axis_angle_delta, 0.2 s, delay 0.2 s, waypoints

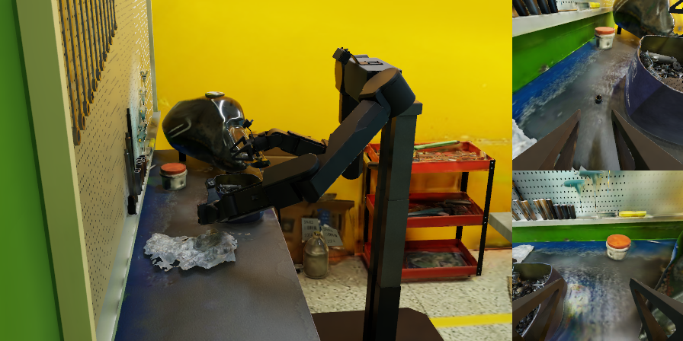R 443 -215 160, 94 3 -35, 2 -100 -3, 99. L 555 104 64, 35 -85 -39, -92 -38 0, 44. Camera 552 1791 824, -9 -94 -34, -100 10 0

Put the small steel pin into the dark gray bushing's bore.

right position: 0.0 0.0 0.0
left position: 0.6 0.9 1.9; rotation: -0.61 -0.77 0.19 1.7; gripper: 4.5
